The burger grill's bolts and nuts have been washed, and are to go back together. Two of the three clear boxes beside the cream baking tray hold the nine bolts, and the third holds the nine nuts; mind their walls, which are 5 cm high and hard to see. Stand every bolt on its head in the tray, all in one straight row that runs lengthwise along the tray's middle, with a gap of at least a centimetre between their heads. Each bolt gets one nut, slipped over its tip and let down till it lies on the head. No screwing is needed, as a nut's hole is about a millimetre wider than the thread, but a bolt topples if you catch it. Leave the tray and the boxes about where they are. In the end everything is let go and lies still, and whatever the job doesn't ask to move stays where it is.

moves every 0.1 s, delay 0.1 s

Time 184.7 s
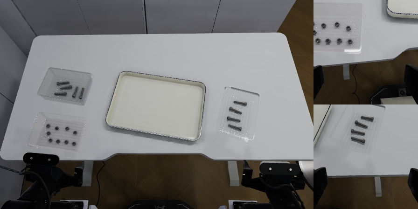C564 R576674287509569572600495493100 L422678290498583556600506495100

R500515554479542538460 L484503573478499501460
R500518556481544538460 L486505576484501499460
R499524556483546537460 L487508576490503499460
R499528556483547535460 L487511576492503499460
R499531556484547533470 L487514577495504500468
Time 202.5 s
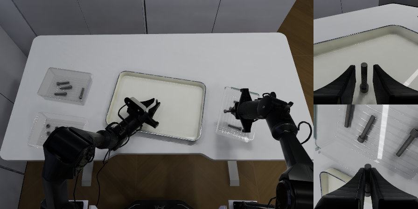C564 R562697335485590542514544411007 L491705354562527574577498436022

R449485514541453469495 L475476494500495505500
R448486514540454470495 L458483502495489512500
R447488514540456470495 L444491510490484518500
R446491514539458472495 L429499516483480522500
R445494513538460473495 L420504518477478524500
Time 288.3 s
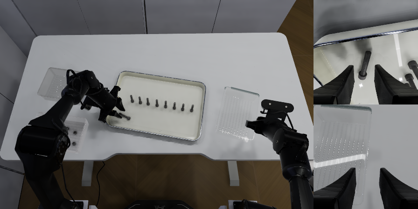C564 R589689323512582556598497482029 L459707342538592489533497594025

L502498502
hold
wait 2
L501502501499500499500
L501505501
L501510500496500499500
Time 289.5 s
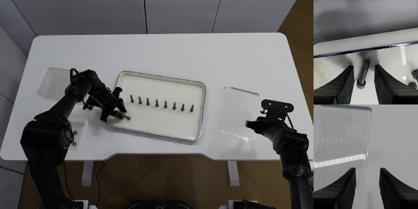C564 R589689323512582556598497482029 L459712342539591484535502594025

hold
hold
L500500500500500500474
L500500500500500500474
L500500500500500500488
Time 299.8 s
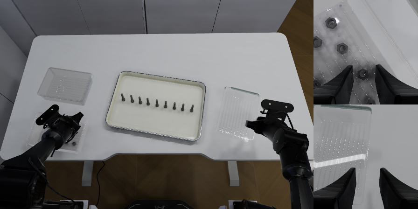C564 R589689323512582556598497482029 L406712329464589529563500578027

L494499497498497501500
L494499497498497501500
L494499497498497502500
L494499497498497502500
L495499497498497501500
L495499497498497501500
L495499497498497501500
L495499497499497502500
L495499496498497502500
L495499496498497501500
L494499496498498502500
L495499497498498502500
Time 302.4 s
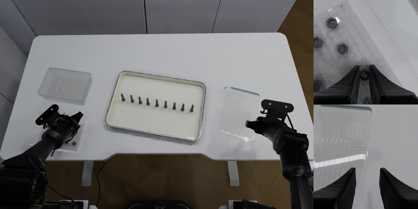C564 R589689323512582556598497482029 L406712329464589529562500578012

L495499496498498502488
L495499496499497501488
L495493495501498501490
L495488493503498501490
L501473496507503502490
L508460499511508503490
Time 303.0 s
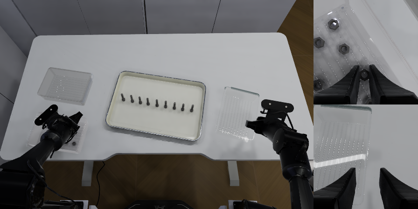C564 R589689323512582556598497482029 L406710329464588532563498578012

L520455508510520506490
L529455513506530510490
L540467517499541516490
L549476521494547520490
L555482522492550523490
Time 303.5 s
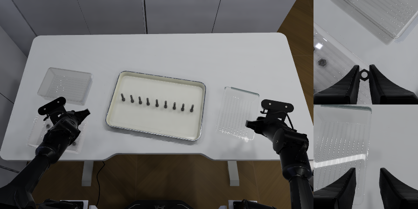C564 R589689323512582556598497482029 L417695334472580553588499547012

L556484521492551525490
L556490521492550527490
L555496521492549528490
L555505521491548528490
L554512521491547529490
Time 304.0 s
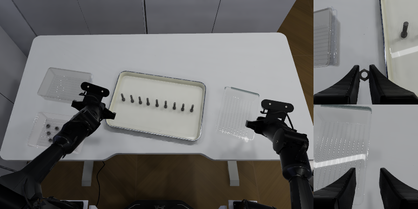C564 R589689323512582556598497482029 L441689346488579561591533474012

L552515517492543526490
L551516512493538523490
L534512509495526516490
L518508507496515511490
L500503506497504505490
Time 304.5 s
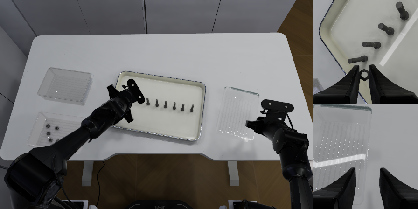C564 R589689323512582556598497482029 L463695354498581558549552430012

L489500505497496502490
L488499503497495501490
L490499502498495500490
L493500501498497501490
L495500500499497501490
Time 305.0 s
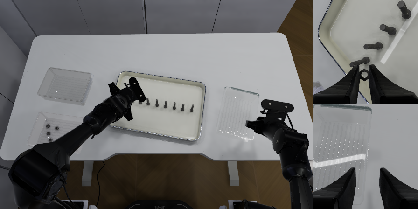C564 R589689323512582556598497482029 L463695355496582557546552428012

L495499500
L495499500
L495500500
L495499500
L495499500
L495499500
L495499500
L495499500
L496499500
L497500500
L498500501
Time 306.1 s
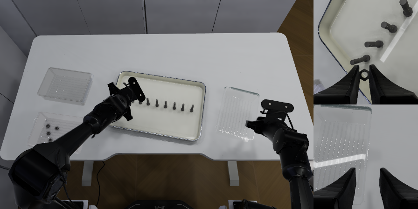C564 R589689323512582556598497482029 L462695355495583556547551428012

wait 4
L499501502
L499502503
L500504508499499500490
L500505512499498500490
L500506515499498500490
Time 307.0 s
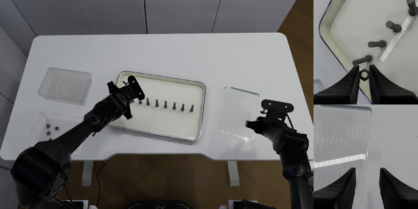C564 R589689323512582556598497482029 L461696357493583555549551429012

L499507515499498500490
L500506511
L500504507499499500490
L501502503
hold
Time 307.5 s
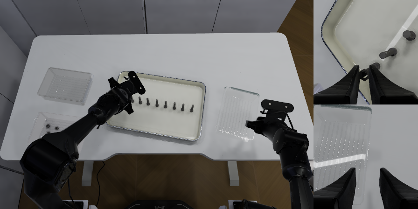C564 R589689323512582556598497482029 L461698362492583554551551430012

hold
hold
hold
L499501500499500500490
L497501501499499500490
L496501501499498500490
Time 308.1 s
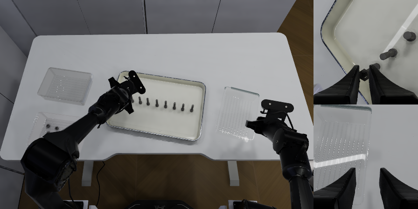C564 R589689323512582556598497482029 L461699362491584554551550430012

L496501501499497499490
L497500501
L497500501
hold
hold
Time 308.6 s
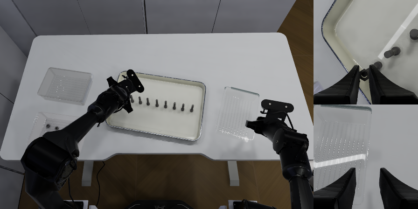C564 R589689323512582556598497482029 L460699363491584553553549431012

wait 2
L500500501500490494490
L500500501501480488490
L498500502502463477490
L497500502503451470490
L497501501504444466490
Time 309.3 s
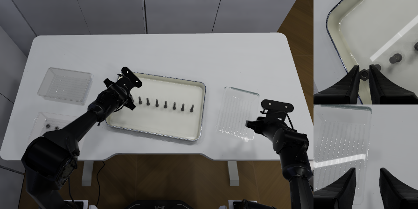C564 R589689323512582556598497482029 L459699363490585551576540449012

L498501500504442464490
L499501499504451470490
L500501499503460476490
L500502500501476486490
L500503500500488493490
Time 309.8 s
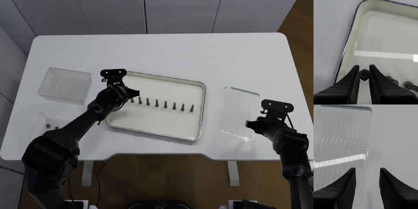C564 R589689323512582556598497482029 L458701361490587549599504514012

L501505500499496498490
L500507500
L500508500498498500490
L500509500498498500490
L500509500
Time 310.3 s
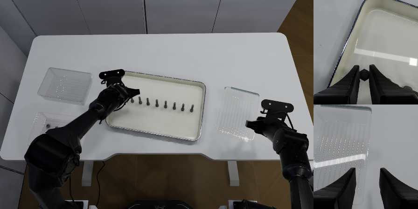C564 R589689323512582556598497482029 L458703361489588547598501520012

L500509500498498500490
L501509500498498500490
L501509500497498500490
L501509500497498500490
L500508500
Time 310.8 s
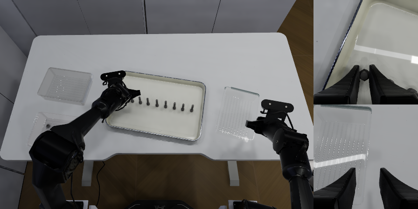C564 R589689323512582556598497482029 L458707361488589543598502522012

L500507500
L500506500499499500490
L500506500498499500490
L500504500
L500502500
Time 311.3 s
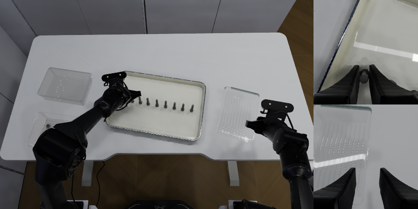C564 R589689323512582556598497482029 L458710361487590541597503523012

L499501500500500500514
L499500500500500500507
hold
hold
hold
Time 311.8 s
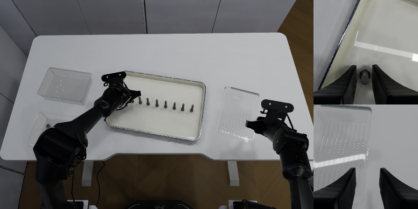C564 R589689323512582556598497482029 L458710361487591540597503524019

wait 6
L499494498501500500500
L498488497503500499500
L499474497506500498500
L499463499508501497500
L495459500510501497500
L489461498511501497500
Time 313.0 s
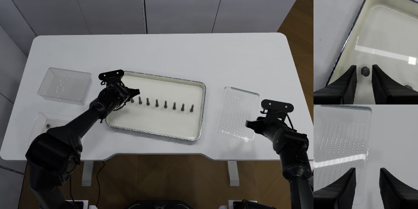C564 R589689323512582556598497482029 L458702360490589545597499524019

L473474490509498499509
L461485484507497501509
L446493476505493502505
L437495470505491501500
L432495467507489501500
